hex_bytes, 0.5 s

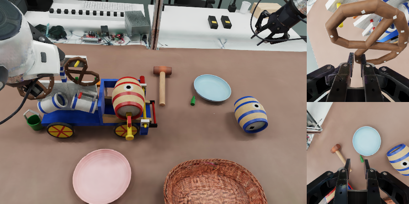R 448 390 705, -26 91 32, 73 40 -56, 29. L -321 419 402, -38 80 46, 78 55 -30, 12. Camera 745, 8 75 66, 99 -10 0

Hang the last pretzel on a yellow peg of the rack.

800800800800800800AA27C176286A7FD80A7CCFFF
